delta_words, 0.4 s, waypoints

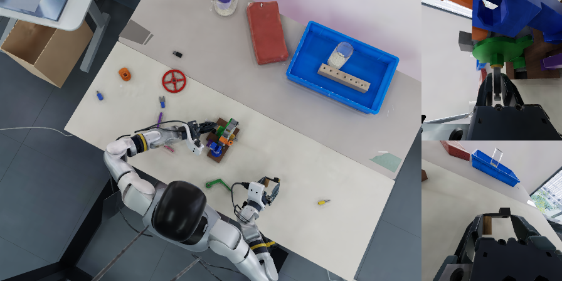R 210 1398 100, 56 32 76, 80 -43 -41, 48. L 11 1391 295, 93 27 27, -20 94 -26, 12. Camera 1468, 0 98 17, 100 0 0

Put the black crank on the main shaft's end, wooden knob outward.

R left 12 up 8 away 24 tipaway 1 ccw 16 tipright 12 close 44 L right 1 up 3 away 1 tipright 1 close 12
